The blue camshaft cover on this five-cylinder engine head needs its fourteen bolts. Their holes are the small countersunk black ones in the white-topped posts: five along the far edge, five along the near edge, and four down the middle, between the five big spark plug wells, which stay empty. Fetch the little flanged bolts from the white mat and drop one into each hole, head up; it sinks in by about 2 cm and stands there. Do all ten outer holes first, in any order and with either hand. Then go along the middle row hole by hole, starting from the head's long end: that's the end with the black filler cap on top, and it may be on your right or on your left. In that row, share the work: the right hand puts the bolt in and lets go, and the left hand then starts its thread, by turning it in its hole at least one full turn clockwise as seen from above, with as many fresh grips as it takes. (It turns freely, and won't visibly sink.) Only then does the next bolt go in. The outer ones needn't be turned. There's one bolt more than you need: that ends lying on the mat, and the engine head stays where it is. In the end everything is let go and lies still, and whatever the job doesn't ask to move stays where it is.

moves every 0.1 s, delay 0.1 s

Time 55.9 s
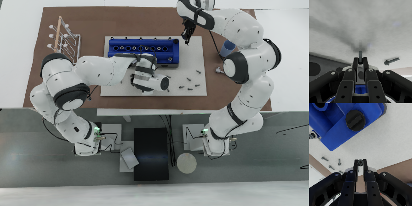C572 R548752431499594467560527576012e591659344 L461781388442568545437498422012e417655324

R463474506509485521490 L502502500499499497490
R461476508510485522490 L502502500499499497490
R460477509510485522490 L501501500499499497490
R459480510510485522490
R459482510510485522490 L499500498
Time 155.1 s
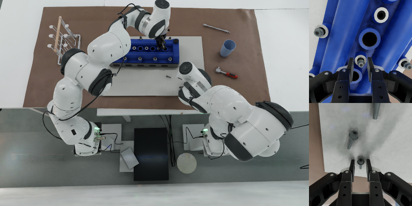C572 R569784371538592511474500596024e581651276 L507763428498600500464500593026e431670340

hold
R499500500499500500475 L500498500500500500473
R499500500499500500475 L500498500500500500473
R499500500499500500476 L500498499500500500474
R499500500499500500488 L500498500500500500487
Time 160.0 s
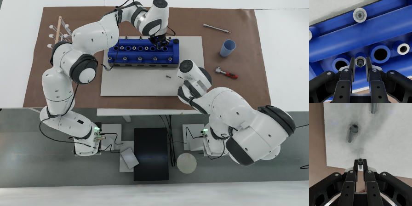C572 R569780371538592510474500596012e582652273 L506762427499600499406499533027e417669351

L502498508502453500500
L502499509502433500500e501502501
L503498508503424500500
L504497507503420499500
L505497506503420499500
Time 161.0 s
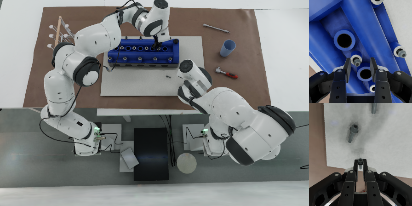C572 R569780371538592510474500596012e582652273 L505762427497600497459496409036e420669349

L504497506504442498500
L504500506503465498491
L503504505502483498491
L502504505502491498491
L503504505502494498500
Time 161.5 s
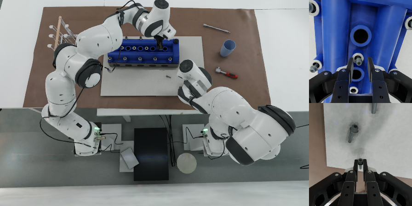C572 R569781371538592510474500597012e582652273 L505762427497600498513498401027e422668347

L504503504502495498500
L504502504502496498500
L504502504502496498500
L504502504502496498500
L503502503502497499500
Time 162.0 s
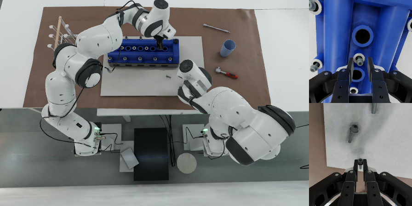C572 R569781371538592510474500597012e582652273 L505762428498600498515499401027e422668347

L502502501
L501501501
hold
hold
hold
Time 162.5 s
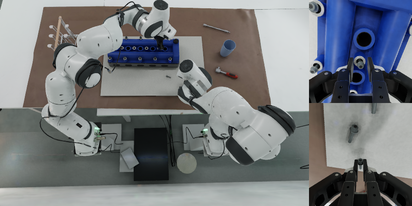C572 R569781371538592510474500597012e582652273 L506763428499600499517500402027e422668347

L499499501500500500472
L499499501500500500473
L499499501500500500474
L499499500500500500487
L500499500500500500487
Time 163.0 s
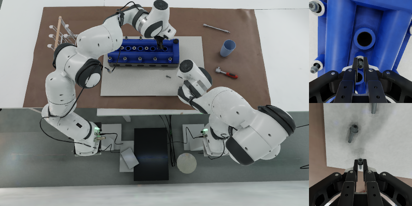C572 R569780371538592510474500597012e582652273 L506763428499600499518500402012e422668347

L500499500500500500487
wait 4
L500499500500512500490
L500499500500524500490
L499500500499547500490
L499500501499564500490
L499500501499575500490
L499500501499577500490
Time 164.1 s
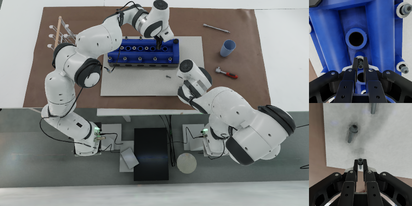C572 R569780371538592510474500597012e582652273 L506763428499600500473499404012e421668348

L500501501499558500490
L500502501499559500490
L500504501498565501490
L500505500498575501490
L500506501498579501490
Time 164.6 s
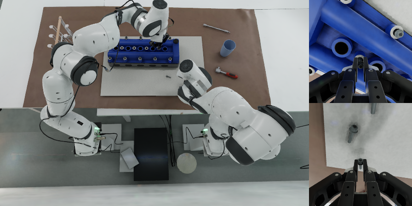C572 R569780371538592510474500597012e582652273 L506761428499600501415500448012e418668349

L501506501497568501490
L501506501497557501490
R498490500500500504490 L501506501497537501490
R497480501499501507490 L502506501497521501490
R490468505498501513490 L502505501497511501524
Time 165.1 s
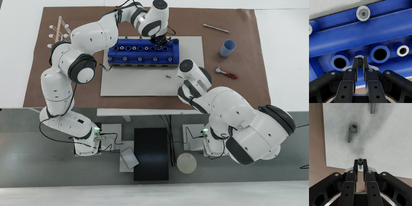C572 R568780371537592510474500597012e583652273 L506761428499600502404499527012e416668351

R485458507497502516490 L502504501497506501524
R482456507498501516490 L502503501497504501524
R477457509498501516490 L502500502497504500515
R472461511498501517490 L501496504497504500500
R471467511498501516490 L501494504498503500500
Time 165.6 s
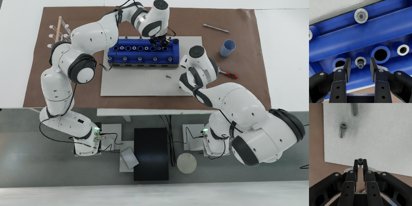C572 R564769376521597506476499597012e588652271 L506761427499600502405498531036e416668351

R467471513497501517490 L500489505498500500500
R464475515496501518490 L498486505498497500500e496505508
R463480515495501517490 L497485505498495500500e496504508
R461483518494501518490 L490481509498490500500
R458486520493501518490 L483478514498485501500
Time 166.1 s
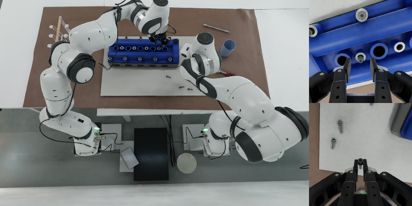C572 R552756384500600505478495597012e591651274 L506757428499600501404499528036e415668351

R459488519493501518490 L480477516498484501500
R458489521493501518490 L476478517499483500500
R456490523493501519490 L473480517499482500500
R458491522494501518490 L473483515498482500500
R457492524495502518490 L471486515497481500500
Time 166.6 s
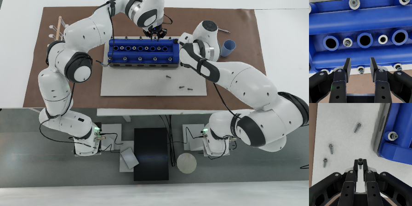C572 R538751392479598500480496598012e592647286 L498750435498600502400498508036e413667351

R456493526495502518490 L470487515497481499500
R458494526496502517490 L472489515497482499500
R458495528496502518490 L471491515497482499500
R457496529496502518490 L470491516497481499500
R459498528496502517490 L472492514497482499500
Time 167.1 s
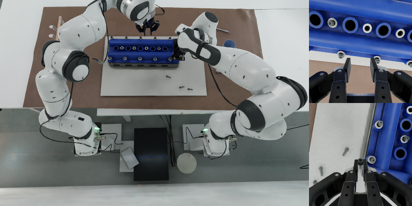C572 R524747401459591496483497598012e592646299 L487746443498600502401498484036e410666351

R458499529496502517490 L472493515497481499500
R456500530496502518490 L471493516497481498500
R459501529496502517490 L473494515497482498500
R459503530496503517490 L472494515497482498500
R458504531496503517490 L471495516498481499500
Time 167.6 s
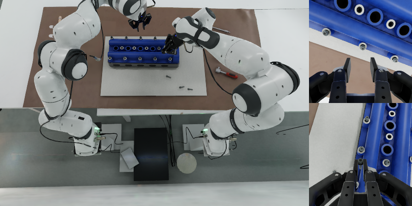C572 R511746409442581493484498599012e591647311 L477745449498600502407498464036e407666352

R460505530496503516490 L473495514498482499500
R459508531496503517490 L470496516497480499500
R458510532496503518490 L467496518497478498500
R466510525497502514490 L474497515497483498500
R470513522497502512490 L476498515497483498500
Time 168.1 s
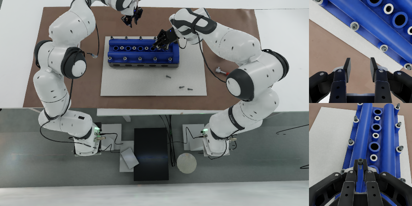C572 R496746420424565491487499599012e588651327 L464744458497600502420499440036e405666353

R473512517497502511490 L479499514497483498500
R476510513497502510490 L483500513497485498500
R481510510497502508490 L485502512497487497500
R485510508497501507490 L488503511497488497500
R488509506498501506490 L491504510497489497500
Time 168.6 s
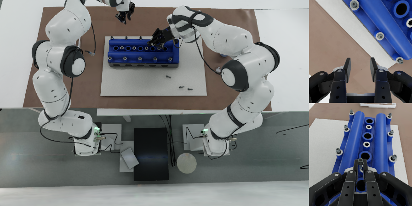C572 R489750426417555491488499599012e586656337 L455742463496600502433499426036e403666354

R491507504498501505490 L495505509497492497500
R493507502498501504490 L497505508497494497500
R494507501498501503490 L497505508497494497500
R495507500 L497505509497494497500
R496507500 L497505509497496497500
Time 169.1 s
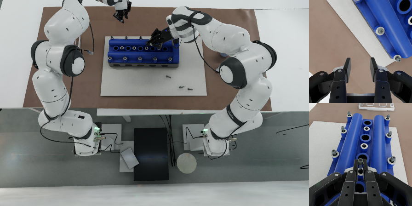C572 R487752428415552491489499599012e586657340 L452742465496600503440500420036e402666354

R496507500 L498505508497497497500
R496505500 L500506507497498497500
R497504500 L501506505496499497500
R497504500 L502505504496499497500
R497504500 L503505504496499497500
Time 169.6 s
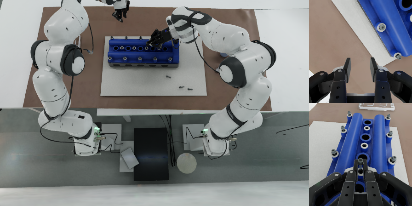C572 R486752428415552490489500599012e585658341 L450742466496600503442500418036e402667355

R498504500 L503505504497499497500
R498503500 L503505504497500497500
R499502500 L503505504497500498500
L502503503
L502501502
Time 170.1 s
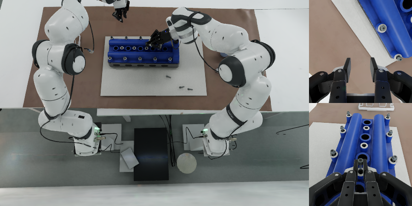C572 R486754428414551490489501599012e585658342 L450743467498600500443499418036e402668357

L502499501
L502498499
L501498498
L500499498
L498500498
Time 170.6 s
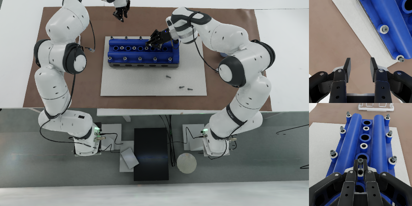C572 R486754428414551491489501599012e585658342 L451743468499600499443499418036e402670358

L498500498
L498500498
L498500498
L498500498
L498500498
R501505500 L499500498501477500500
R501509500 L499500498501458500500
